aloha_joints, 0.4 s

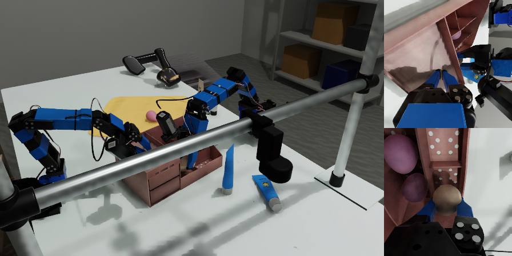R joints -11 37 -23 59 90, -83 -29 61, -8 29 -95, -98 -21 2, 28. L joints 5 -23 34 34 2, -55 60 115, -15 -69 -71, -15 -69 71, 6. Camera -674 271 554, 76 -41 -51, -47 -88 0
[0.081, -0.397, 0.590, 0.589, 0.040, 0.06, -0.188, 0.638, -0.401, 1.034, 1.568, 0.25]

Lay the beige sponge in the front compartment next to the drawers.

[0.077, -0.385, 0.607, 0.605, 0.039, 0.05, -0.188, 0.638, -0.401, 1.034, 1.568, 0.44]
